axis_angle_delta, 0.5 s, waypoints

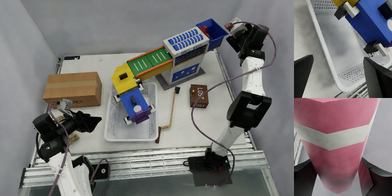R 535 -524 320, 94 -19 -29, 9 -69 72, 61. L 203 242 213, 75 -61 -26, -45 -76 48, 83. Camera -141 10 932, 51 -3 -86, -7 -100 -1

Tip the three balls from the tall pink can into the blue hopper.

right position: -5.6 2.6 -1.8; rotation: 0.89 -0.33 0.31 27.0; gripper: 2.1
left position: 0.0 0.0 0.0; rotation: -0.20 0.98 -0.08 0.1; gripper: 8.4
